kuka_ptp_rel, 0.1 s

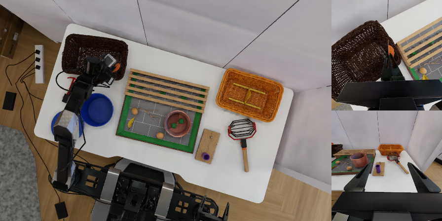R joints 1 1 -2 2 -2 -1, 119 -340 207, 100 -5 0, -5 -100 1, 98. L joints -3 142 -127 39 -14 18, 561 253 150, 55 -27 -79, -45 -89 -1, 1. Camera 395 -37 1415, 3 1 -100, 27 -96 0

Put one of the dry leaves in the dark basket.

L: PTP_REL {A1 2.91, A2 1.13, A3 -0.76, A4 -1.46, A5 -1.77, A6 1.18}
L: GRIP(0.0)
